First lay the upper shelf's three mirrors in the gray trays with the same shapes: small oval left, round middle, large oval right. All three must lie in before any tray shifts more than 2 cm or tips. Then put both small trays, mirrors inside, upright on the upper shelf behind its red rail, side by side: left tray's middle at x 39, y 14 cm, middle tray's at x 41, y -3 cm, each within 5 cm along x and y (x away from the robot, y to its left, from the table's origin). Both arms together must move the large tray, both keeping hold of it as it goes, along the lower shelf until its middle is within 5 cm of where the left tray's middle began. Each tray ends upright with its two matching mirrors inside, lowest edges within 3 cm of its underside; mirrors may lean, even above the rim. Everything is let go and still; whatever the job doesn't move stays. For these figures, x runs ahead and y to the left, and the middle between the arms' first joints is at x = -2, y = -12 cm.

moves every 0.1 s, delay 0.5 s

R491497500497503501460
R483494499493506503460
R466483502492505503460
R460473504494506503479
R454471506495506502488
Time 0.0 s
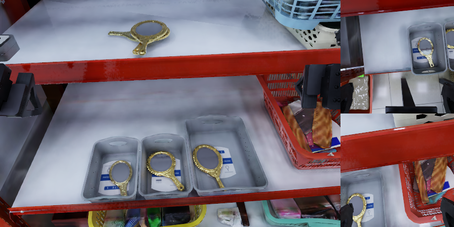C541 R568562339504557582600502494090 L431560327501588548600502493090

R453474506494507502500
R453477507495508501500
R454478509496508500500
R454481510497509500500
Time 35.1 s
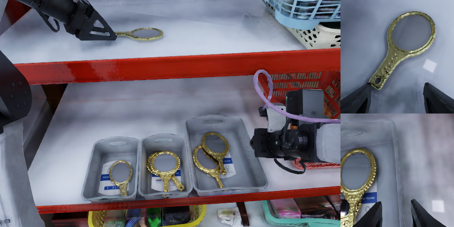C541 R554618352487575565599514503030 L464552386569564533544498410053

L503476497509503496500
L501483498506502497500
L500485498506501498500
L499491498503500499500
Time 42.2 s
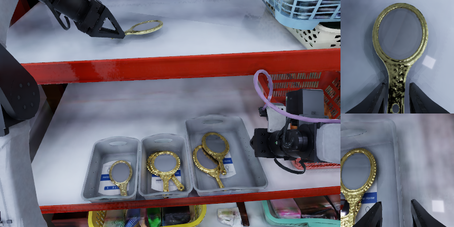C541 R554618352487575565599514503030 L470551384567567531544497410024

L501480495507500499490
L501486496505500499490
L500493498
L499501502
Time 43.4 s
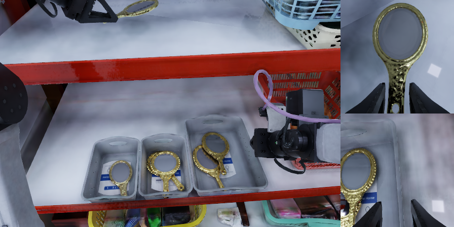C541 R554618352487575565599514503030 L469541381570561537545504411024

L499504502
L499502501
hold
hold
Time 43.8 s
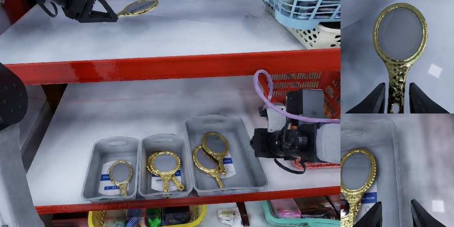C541 R554618352487575565599514503030 L469541381570561538545504411024

hold
hold
L495497486498497502490
L491495472497494504490
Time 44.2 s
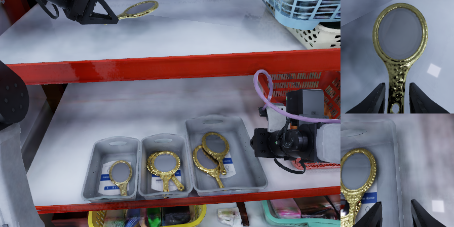C541 R554618352487575565599514503030 L469542382570561537545503411024

L487491451496492505490
L486480435499490505490
L487475426501489505490
L489480424501488505490
L489492427500487504490
L489502430498486504490
L487512434498484503490
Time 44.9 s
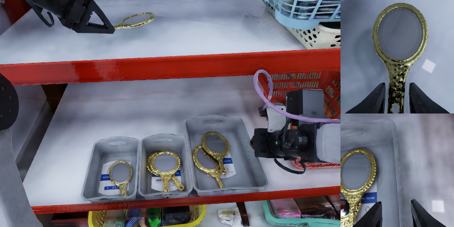C541 R554618352487575565599514503030 L467545375566566535549497413024

L487516437499483503490
L485526445498479503490
L483530454499476503490
L483538473497473504490
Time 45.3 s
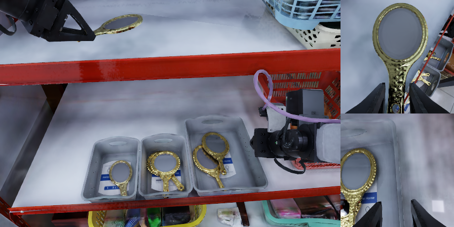C541 R554618352487575565599514503030 L463539350559568543559500419024

L483542488496471504490
L486546504496472504490
L487550516496471504490
L489552521497471504490
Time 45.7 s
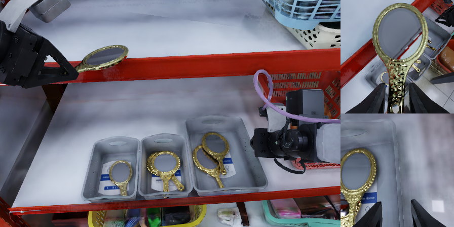C541 R554618352487575565599514503030 L460546329549571550572500431024

L491552523499472503490
L494552523500472502490
L497553523501473502490
L502552525503474501490
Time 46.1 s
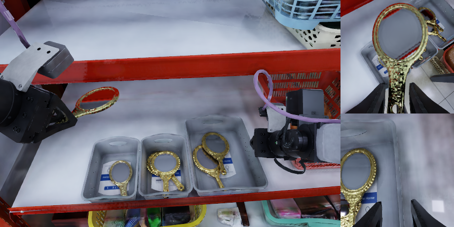C541 R554618352487575565599514503030 L457563321534578553586498449024

L504552528504474500490
L505551534506474500490
L506550539508474499490
L505544539509478500490
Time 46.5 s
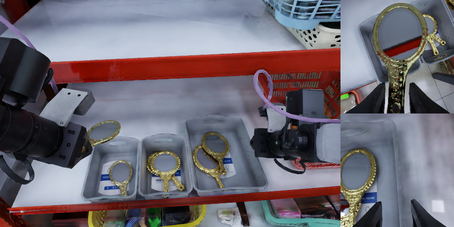C541 R554618352487575565599514503030 L457586324519586548595497468024

L505539537509482500490
L503528530509487501490
L503520524509492501490
L500513515507495501490
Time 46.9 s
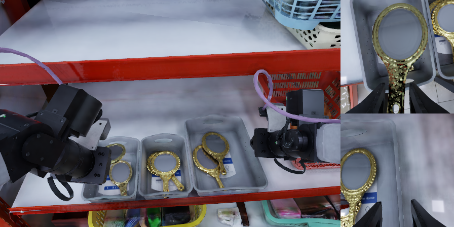C541 R554618352487575565599514503030 L458608328505590543599500489024

L498512507504497502490
L497505504504498503490
L497501504504499503490
L497499502503499503490
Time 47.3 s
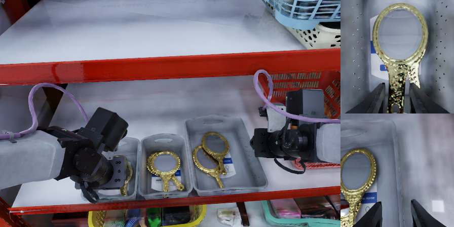C541 R554618352487575565599514503030 L459625334496591540600503505024

L497498502503500503490
L496498501503500503490
L496498501503500503490
L497498501502500503490
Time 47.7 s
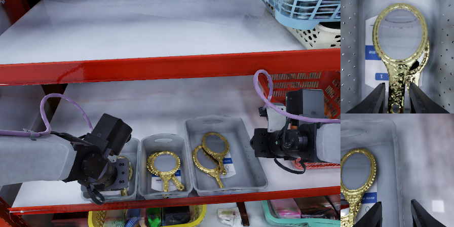C541 R554618353487575565599514503030 L459629336495591542600502507024

L498497501
L499498501
L499498501
hold
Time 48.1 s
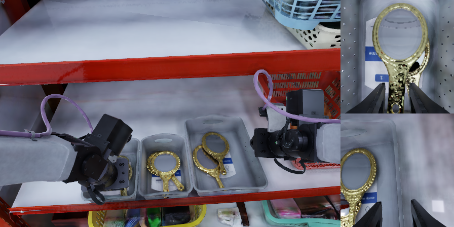C541 R554618353487575565599514503030 L459630336494590543600503508024

hold
hold
hold
hold
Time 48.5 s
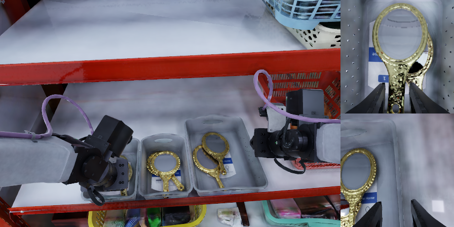C541 R554618353487575565599514503030 L458629336492590544600505508024

L500500499500500500514
L500500500500500500512
L500500499500500500510
hold
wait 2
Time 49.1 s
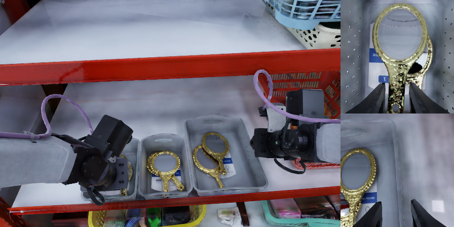C541 R554618353487575565599514503030 L458629336492589544600505508024

L501490498499502500500
L501480497498505499500
L494472504507508495500
L487469513515510490500
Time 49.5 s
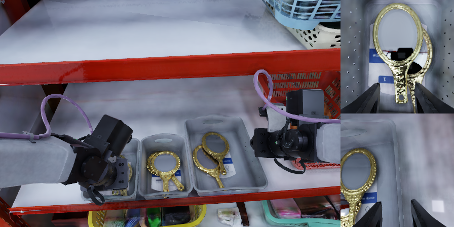C541 R554618353487575565599514503030 L459629336492589545600505508035

L476475513520509488500
L474482509521510489500
L472489505520506491500
L470490504520502492500
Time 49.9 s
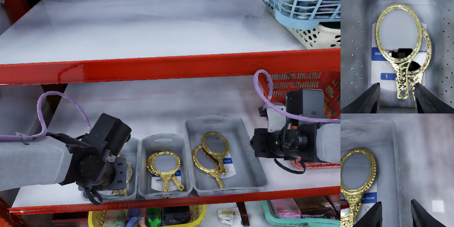C541 R554618353487575565599514503030 L458626336494589546600504506035

L484492504514503495500
L499492506509506497500
L510491509507508498500
L508493507504506498500
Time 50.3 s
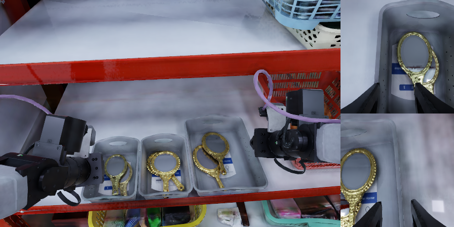C541 R554618353487575565599514503030 L447619338502578562600493506035

L506495506504504498500
L505496505503504498500
L504496505503503498500
L503498503
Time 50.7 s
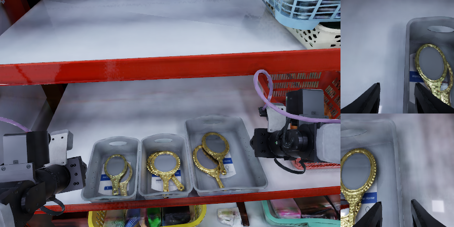C541 R554618353487575565599514503030 L439617338503570571599488508035

L501499502
hold
hold
L498501499
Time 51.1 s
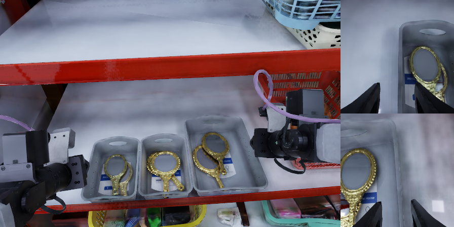C541 R554618353487575565599514503030 L441616339506568573599486504035

L498501499
hold
hold
hold
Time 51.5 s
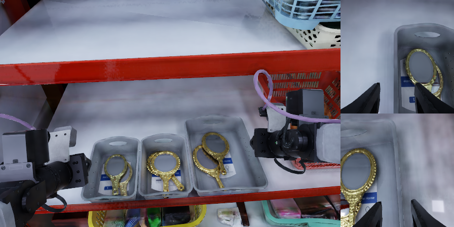C541 R554618353487575565599514503030 L442616340509567574599485502035

L502510502
L503517504
L503516505
L502510507
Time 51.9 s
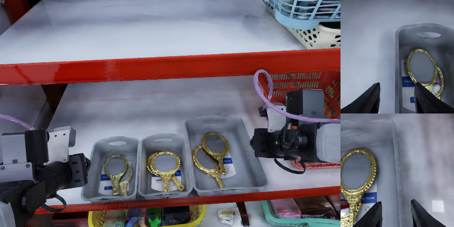C541 R554618353487575565599514503030 L441616340508567574599485502035

L501503510505499501500
L501502510505498501500
L501502509504498500500
L500499508504498500500
L499500507504498500500
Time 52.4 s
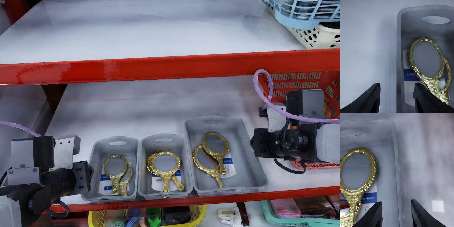C541 R554618353487575565599514503030 L442623338509571570599485503035

L499502506503498500500
L500503506503498500500
L500502505503499500500
L500499505503499500500
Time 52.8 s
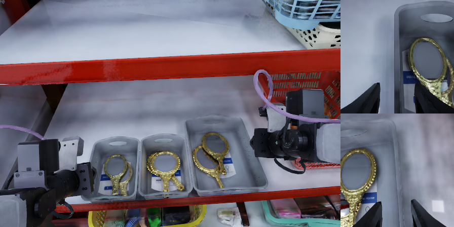C541 R554618353487575565599514503030 L443626340509570571599485502035

L500496505504499500500
L499495505503499500500
L499497503
L500498502
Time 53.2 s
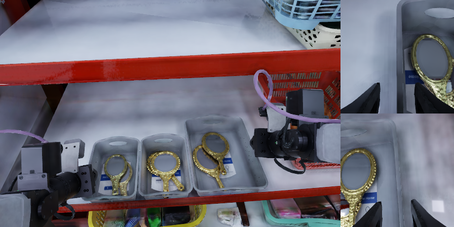C541 R554618353487575565599514503030 L443629340509570571599485502035

L501498502
L500499502
hold
hold
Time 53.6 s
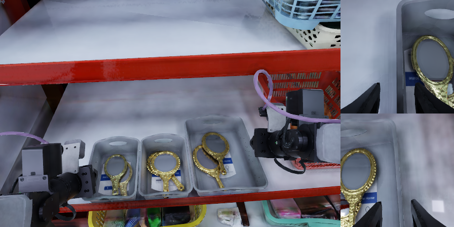C541 R554618353487575565599514503030 L443628341509569572599485502035

hold
hold
L500499500500499500466
L500500500500500500466
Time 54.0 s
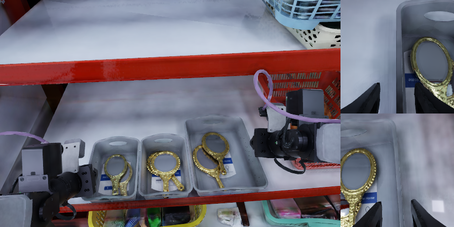C541 R554618353487575565599514503030 L443628341509568573599485502035

L500500500500500500486
hold
hold
hold
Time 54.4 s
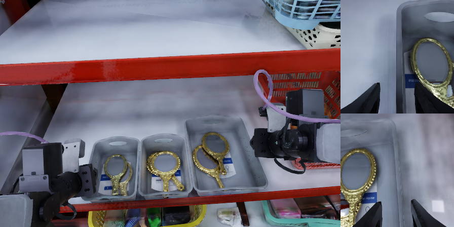C541 R554618353487575565599514503030 L443628341508568573599485503025

L499497493496500500497
L499493487491501500497
L496475494496501500497
L494463502501501500497
L496471504
L501482503
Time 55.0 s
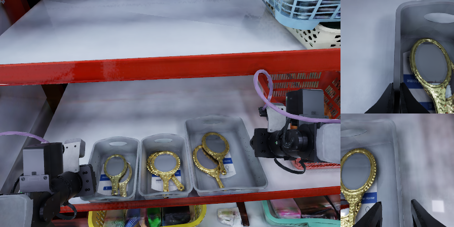C541 R554618353487575565599514503030 L443628341508568573599485503004

L503493501499503499497
L503495501
L503492504
L502490506503502500497
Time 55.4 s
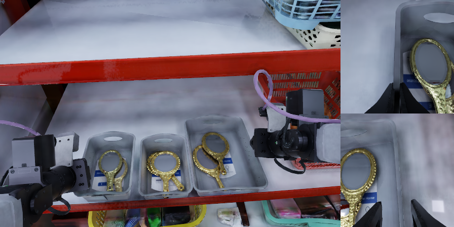C541 R554618353487575565599514503030 L441620341506568573599486505004

L502489506503501500497
L501492505
L501495503
L501498501
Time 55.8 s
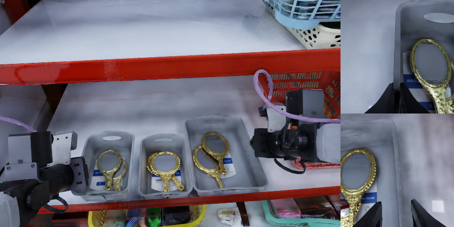C541 R554618353487575565599514503030 L441620340506570571599486505004

hold
hold
L503492489495504499497
L506485477490508498497
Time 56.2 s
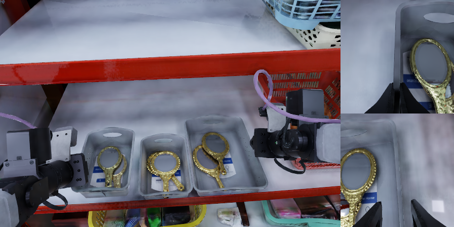C541 R554618353487575565599514503030 L441618341507569572599486504004

L507468470490509498497
L507460466490510498497
L509459459490509498497
L511461455490509498497
L514462452490509497497
L515463452490509497497
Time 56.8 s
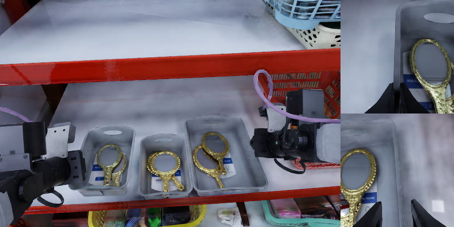C541 R554618353487575565599514503030 L441612340510569572599486500004

L514461457491508497497
L514459462492508498497
L511461472492507497497
L508465481491507497497
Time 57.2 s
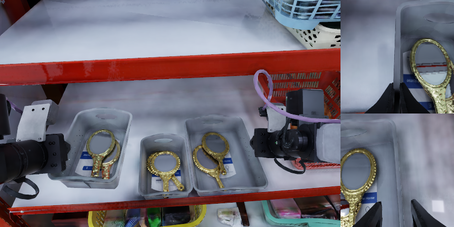C541 R554618353487575565599514503030 L442590332514567573599487493004

L505469489491505496497
L504470493491504496497
L505468495494503496497
L504466497495502496497
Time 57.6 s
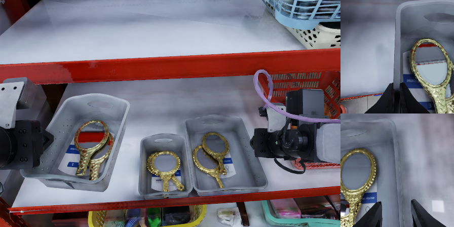C541 R554618353487575565599514503030 L444571322517566573599488488004

L501463502496499495497
L498460508498498496497
L493464519499495496497
L489470527500494496497
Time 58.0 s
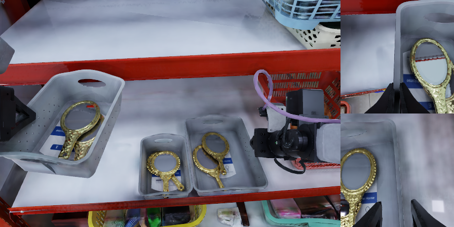C541 R554618353487575565599514503030 L444555320518568571598488486004

L484480540499492496497
L479486551500491497497
L475489561502491498497
L472488567505490499497
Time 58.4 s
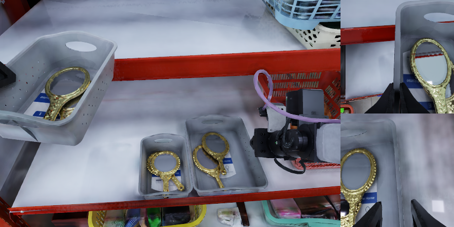C541 R554618353487575565599514503030 L443538322517565574598490486004

L469486569510490499497
L468485571513491499497
L468491563514492499497
L469498558514493499497
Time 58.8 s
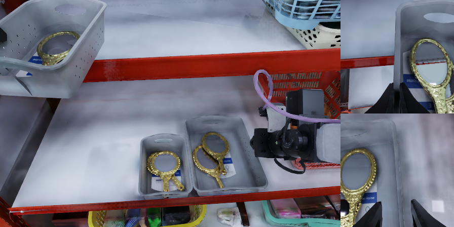C541 R554618353487575565599514503030 L439529334516564575599487490004

L472513549507494499497
L476524543499496499497
L481531540492498499497
L483536537487499500497
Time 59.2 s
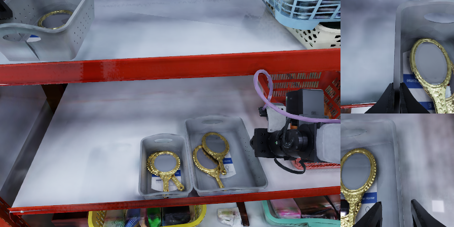C541 R554618353487575565599514503030 L431528355511560579599486497004

L487530532488499501497
L491526524490500502497
L496521513493500502497
L499518508495500501497
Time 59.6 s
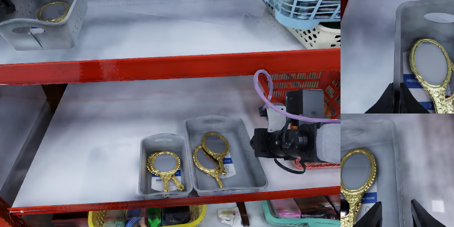C541 R554618353487575565599514503030 L424532368509557582599485500004

L500513504496500501497
L499512504496500501497
L499512503497500500497
L499512503497500500497
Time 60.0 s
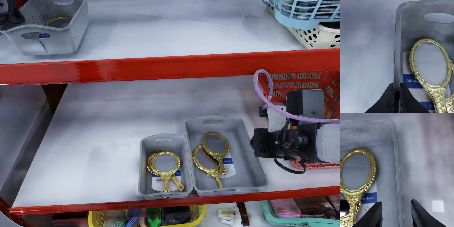C541 R554618353487575565599514503030 L420540379508565576599485502004

L499511503497500500497
L499511503497500500497
L499511503497500500497
L499510502
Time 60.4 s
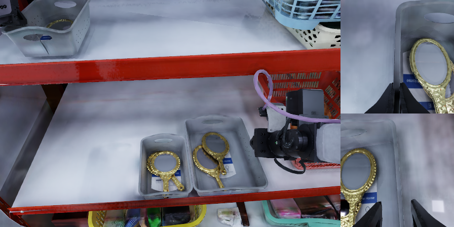C541 R554618353487575565599514503030 L420541379508566575599485502004

L500507501
L500503501
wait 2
L500501500500500500525
L500501500500500500525
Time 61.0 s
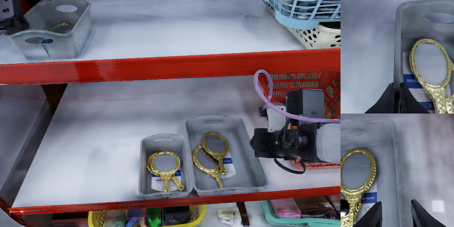C541 R554618353487575565599514503030 L420544380508567574599485503004

L500501500500500500518
hold
hold
hold
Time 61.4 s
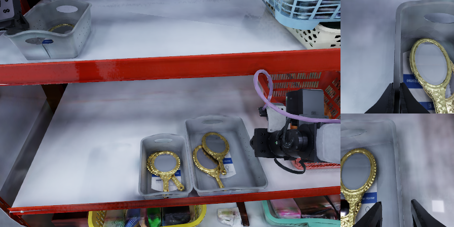C541 R554618353487575565599514503030 L420544380508567574599485503007

L498484499507499500500
L496467500514498501500
L499458487520496501500
L505451473525496501500
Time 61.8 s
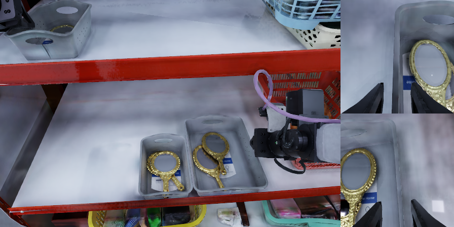C541 R554618353487575565599514503030 L420544381508567574599486502027

L513462451523494500500
L518471441521493500500
L525486438513492499500
L529496440506492499500
L533510452499494498500
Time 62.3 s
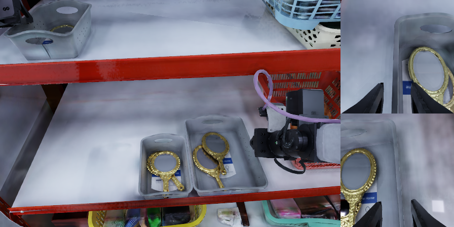C541 R554618353487575565599514503030 L420540380506561579599487502027

L532527459492494497500
L525545468490494496500
L519553474490494496500
L514558479491493496500
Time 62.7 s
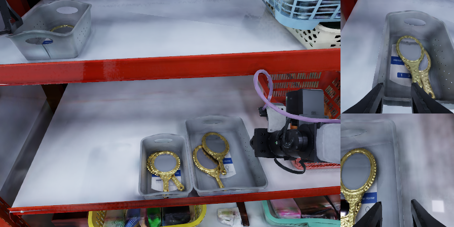C541 R554618353487575565599514503030 L427534360501546589599487505027

L516554483494494496500
L519552491497494496500
L522550497498494496500
L524546504500494495500
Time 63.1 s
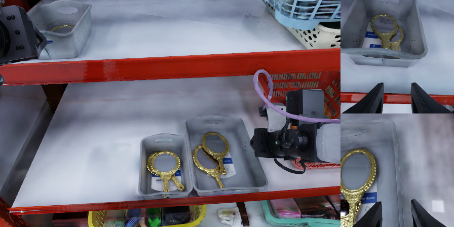C541 R554618353487575565599514503030 L442542347505549587599486502027

L526546509501494495500
L525543512503493494500
L527541514504494494500
L527541516505493494500
